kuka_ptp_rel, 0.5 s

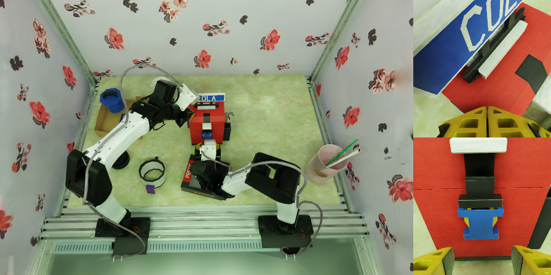R joints 65 107 40 43 63 22, 298 -18 111, 98 1 -20, 1 -100 1, 47. L joints -29 95 82 -33 14 16, 381 46 222, 46 -54 -71, -77 -64 -1, 0. Camera -158 -15 985, 49 0 -87, -1 -100 -1

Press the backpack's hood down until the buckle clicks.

R: PTP_REL {A1 0.13, A2 0.45, A3 -0.49, A4 1.19, A5 -0.15, A6 -0.46}
R: GRIP(62.4)
L: PTP_REL {A1 0.48, A2 -0.59, A3 3.65, A4 -4.30, A5 0.21, A6 0.29}
